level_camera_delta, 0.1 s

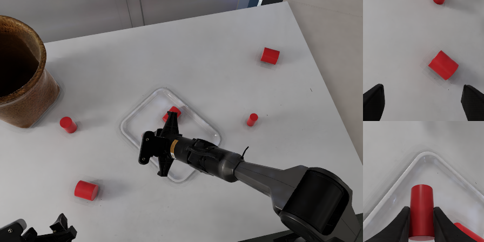R -74 822 264, -54 73 41, 16 -39 91, 23. L -299 745 36, -11 75 66, 91 -20 37, 76. Camera 901, 0 93 36, 100 0 0

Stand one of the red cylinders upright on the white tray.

R499505502509484480477 L503497511488491488499
